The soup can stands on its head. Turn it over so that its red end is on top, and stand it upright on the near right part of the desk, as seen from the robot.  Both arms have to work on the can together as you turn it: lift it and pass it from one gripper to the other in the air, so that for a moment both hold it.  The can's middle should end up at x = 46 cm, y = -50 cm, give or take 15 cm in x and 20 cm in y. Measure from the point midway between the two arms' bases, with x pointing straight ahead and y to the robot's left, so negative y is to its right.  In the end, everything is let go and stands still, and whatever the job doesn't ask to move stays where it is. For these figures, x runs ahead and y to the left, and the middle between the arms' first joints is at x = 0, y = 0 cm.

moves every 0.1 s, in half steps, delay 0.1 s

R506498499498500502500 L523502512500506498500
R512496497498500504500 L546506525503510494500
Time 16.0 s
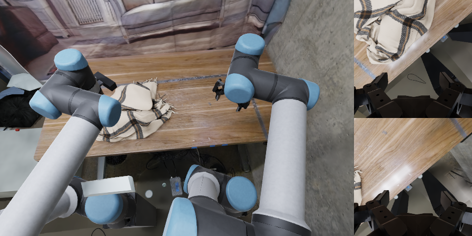C560 R548665358500600498580499440085 L423668347500600497581499441085

R523492494493502507500 L592512548505520490500
R531490493491502511500 L630518566505528486500
R539488492489504513500 L660522581508534483500
R543488490486504515500 L680524589508538481500
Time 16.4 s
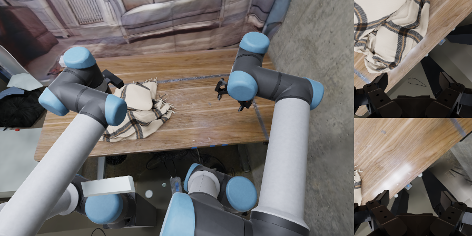C560 R551664357497600497580500440085 L432669352503600499576497435085

R545486491486504515500 L689526594508540481500
R547486489486504515500 L693528595508542479500
R547486489486504515500 L695530597508542479500
R547486489486504515500 L697530597508544479500
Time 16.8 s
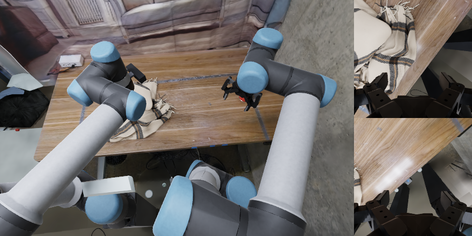C560 R556662356492599491579501439085 L454672363511599501565494424085

R547486489486504517500 L697530595508544479500
R547486489486502517500 L697532595508544481500
R547486491486502517500 L697532595508542481500
R547486491486502517500 L697534595508542481500
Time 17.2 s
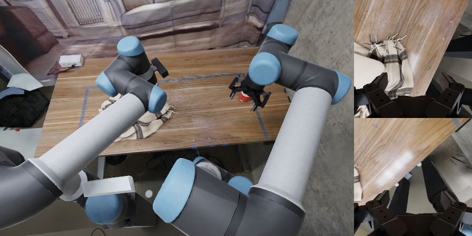C560 R562660355485598486578503437085 L477676375520598502549492413085

R547486491486504517500 L697536595508542479500
R547486489486504517500 L697536593508542479500
R547486489486504517500 L695538593508542479500
R547486489486504515500 L695538593508542479500
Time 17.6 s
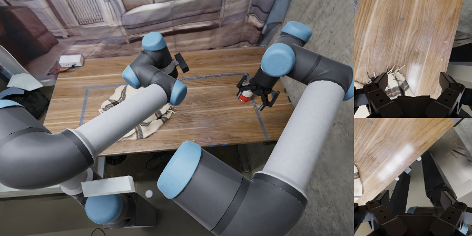C560 R568658354479596481577504436085 L501679386529596501533491406085

R547484489486504515500 L695540593508544481500
R547484489486504515500 L696542591508544481500
R543486490486504515500 L696544591508544481500
R539488490489502513500 L696546589508542479500
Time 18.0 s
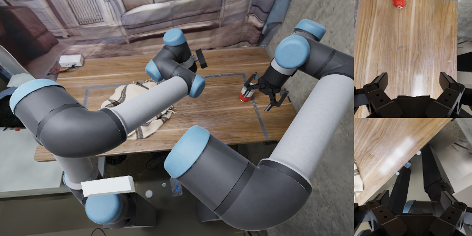C560 R573657353473593476576505435085 L524683398537593499515493401085

R533490493491502511500 L696550589508542479500
R527492495493502509500 L696552587508542479500
R519496496495502508500 L694556585508540481500
R510498497 L694560583508538483500
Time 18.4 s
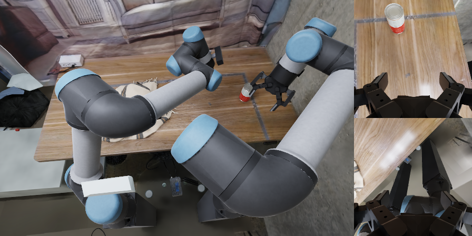C560 R577655352468591473575506434085 L547689409544590495497496400085

R506500497 L693568578505528486500
L691574576503520492500
L672578564502512496500
L653582552500506498500
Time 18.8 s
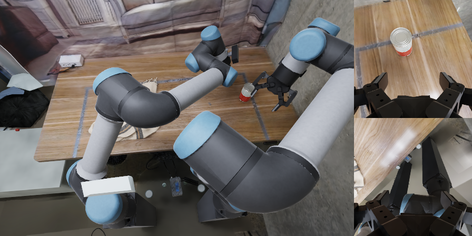C560 R579655352467590472574507433085 L570695419549587492484500401085

L619576535
L590572519
L557554510
L534538504
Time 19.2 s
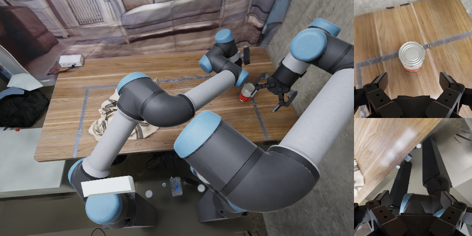C560 R579655352466590472574507433085 L586704424550586491482500402085

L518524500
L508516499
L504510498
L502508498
